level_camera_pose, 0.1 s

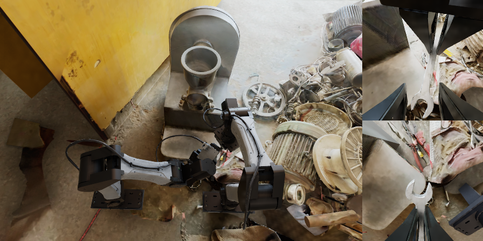R 178 835 353, -2 100 0, 57 1 -82, 10. L 118 840 314, 54 54 64, 77 0 -64, 41. Camera 1070, 0 87 49, 100 0 0
R544709338498600500557501418010 L529710328554554564577500436041

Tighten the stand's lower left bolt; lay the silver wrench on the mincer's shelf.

R544709338498600500557501418000 L527712327552557564577501437041
